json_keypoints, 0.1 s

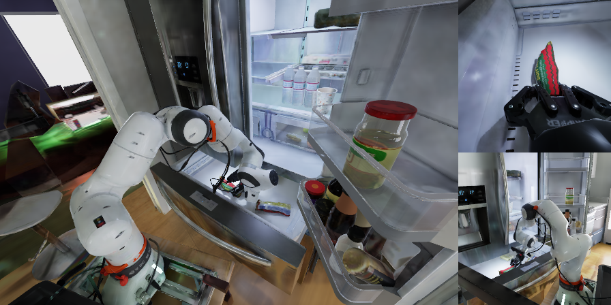R 527 -156 81, 23 71 -67, 93 -36 -7, 37. Camera -153 -471 863, 75 34 -57, 35 -93 -9
{"arm": {"points": [499.2, -241.5, 161.1, 500.1, -145.9, 83.1, 553.5, -166.8, 79.2]}}

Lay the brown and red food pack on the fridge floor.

{"arm": {"points": [491.8, -254.9, 202.1, 509.6, -166.1, 122.7, 528.6, -173.6, 121.3]}}
